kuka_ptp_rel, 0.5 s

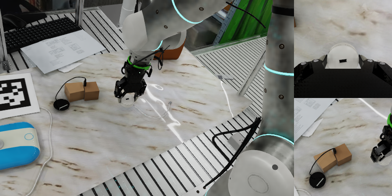R joints 9 -29 -5 115 13 50 7, 541 -42 46, 1 0 -100, -24 -97 0, 59. Camera -33 464 831, 49 -52 -70, -54 -81 23

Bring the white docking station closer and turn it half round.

PTP_REL {A1 2.76, A2 1.91, A3 -2.90, A4 4.16, A5 5.07, A6 3.67, A7 15.80}
GRIP(19.8)
